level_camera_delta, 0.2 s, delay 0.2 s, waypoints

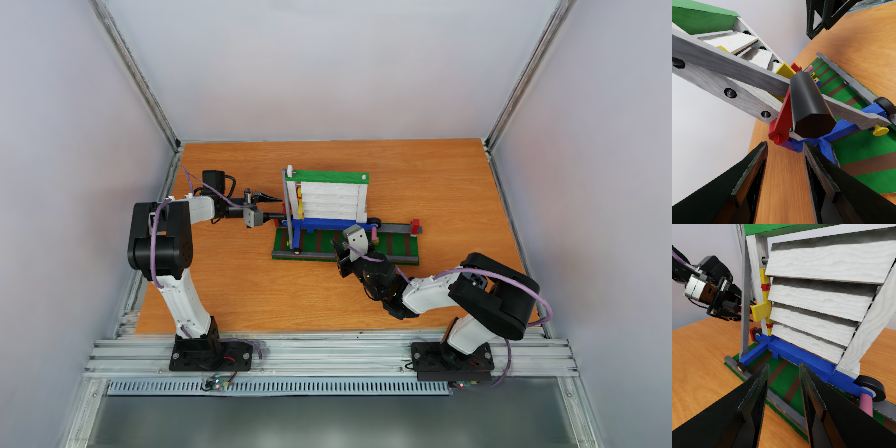R 12 807 444, -52 20 83, 85 -1 53, 31. L -166 822 556, 96 22 17, -5 74 -67, 37. Camera 944, 0 85 52, 100 0 0

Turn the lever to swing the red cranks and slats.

R500499500500500500501 L482494494502500500499
